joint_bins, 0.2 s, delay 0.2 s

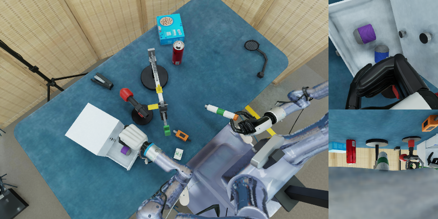R joints 9 -86 6 -87 20 -69 -276, 205 -91 170, 89 28 -36, -30 95 1, 25, tips -23 94 112, -42 113 138, -31 76 72, -48 78 65, -63 79 55. L joints -41 -96 -12 -95 35 90 70, 440 296 82, 29 2 -96, 96 2 29, 43, tips 12 91 120, 31 125 141, 29 79 84, 44 75 72, 59 76 62. Camera 242 261 920, 22 -19 -96, -65 -76 0

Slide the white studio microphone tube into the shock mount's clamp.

128 128 128 128 128 128 128 0 128 128 128 128 128 128 128 128 128 128 128 128 128 128 128 150 154 141 123 175 113 63 131 128 128 128 128 128 128 128 128 128 128 128 128 128 128 128
